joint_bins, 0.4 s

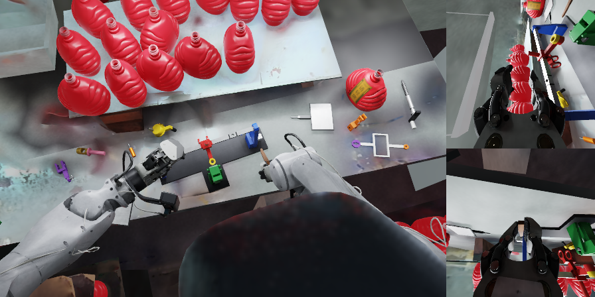R joints -69 -63 55 -103 112 -31 -83, 388 -168 41, 26 2 -97, -12 99 -1, 12. L joints 22 -45 15 -79 105 37 26, 460 70 192, 39 -92 -6, -8 3 -100, 31. Camera 163 35 1042, 31 -8 -95, -26 -97 0

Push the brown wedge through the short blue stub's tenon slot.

142 136 112 133 144 117 132 0 128 128 128 128 128 128 128 68
